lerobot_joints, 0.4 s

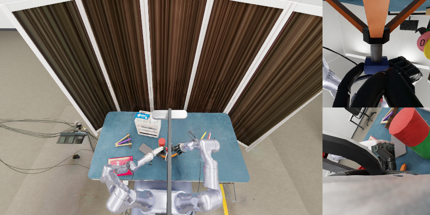R joints 105 -63 -20 -97 150 7 267, 364 -50 157, -4 94 -33, 56 -25 -79, 17, tips -12 98 109, -31 110 139, -31 74 86, -43 74 67, -58 71 57. L joints -36 -105 -22 -72 109 34 310, 335 -29 112, -39 -92 0, 92 -39 1, 37, tips 21 93 121, 45 121 143, 34 77 77, 47 83 63, 62 81 51. Camera -63 18 1289, 62 2 -79, 3 -100 0
{"right_j1.pos": 104.9, "right_j2.pos": -62.6, "right_j3.pos": -19.7, "right_j4.pos": -97.1, "right_j5.pos": 150.1, "right_j6.pos": 7.4, "right_j7.pos": 267.4, "right_grip.pos": 18, "right_thumb_x.pos": -12.2, "right_thumb_y.pos": 98.3, "right_thumb_z.pos": 109.2, "right_index_x.pos": -31.0, "right_index_y.pos": 110.5, "right_index_z.pos": 139.3, "right_middle_x.pos": -31.1, "right_middle_y.pos": 74.1, "right_middle_z.pos": 86.0, "right_ring_x.pos": -42.6, "right_ring_y.pos": 74.4, "right_ring_z.pos": 67.1, "right_little_x.pos": -58.5, "right_little_y.pos": 71.3, "right_little_z.pos": 57.2, "left_j1.pos": -36.4, "left_j2.pos": -104.8, "left_j3.pos": -21.8, "left_j4.pos": -72.3, "left_j5.pos": 108.9, "left_j6.pos": 34.5, "left_j7.pos": 310.1, "left_grip.pos": 39, "left_thumb_x.pos": 21.2, "left_thumb_y.pos": 93.4, "left_thumb_z.pos": 120.8, "left_index_x.pos": 44.6, "left_index_y.pos": 120.6, "left_index_z.pos": 143.0, "left_middle_x.pos": 33.7, "left_middle_y.pos": 76.9, "left_middle_z.pos": 77.0, "left_ring_x.pos": 46.7, "left_ring_y.pos": 83.4, "left_ring_z.pos": 62.7, "left_little_x.pos": 61.5, "left_little_y.pos": 80.9, "left_little_z.pos": 51.3}

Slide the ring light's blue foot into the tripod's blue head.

{"right_j1.pos": 105.3, "right_j2.pos": -63.0, "right_j3.pos": -19.7, "right_j4.pos": -96.8, "right_j5.pos": 150.3, "right_j6.pos": 7.4, "right_j7.pos": 267.7, "right_grip.pos": 0, "right_thumb_x.pos": -12.2, "right_thumb_y.pos": 98.3, "right_thumb_z.pos": 109.3, "right_index_x.pos": -31.0, "right_index_y.pos": 110.0, "right_index_z.pos": 139.1, "right_middle_x.pos": -31.1, "right_middle_y.pos": 74.1, "right_middle_z.pos": 86.0, "right_ring_x.pos": -42.6, "right_ring_y.pos": 74.4, "right_ring_z.pos": 67.1, "right_little_x.pos": -58.5, "right_little_y.pos": 71.3, "right_little_z.pos": 57.2, "left_j1.pos": -36.5, "left_j2.pos": -104.4, "left_j3.pos": -21.7, "left_j4.pos": -72.8, "left_j5.pos": 108.9, "left_j6.pos": 34.1, "left_j7.pos": 310.2, "left_grip.pos": 0, "left_thumb_x.pos": 21.3, "left_thumb_y.pos": 93.3, "left_thumb_z.pos": 121.0, "left_index_x.pos": 44.6, "left_index_y.pos": 120.3, "left_index_z.pos": 142.9, "left_middle_x.pos": 33.7, "left_middle_y.pos": 76.9, "left_middle_z.pos": 77.0, "left_ring_x.pos": 46.7, "left_ring_y.pos": 83.4, "left_ring_z.pos": 62.6, "left_little_x.pos": 61.5, "left_little_y.pos": 80.9, "left_little_z.pos": 51.3}
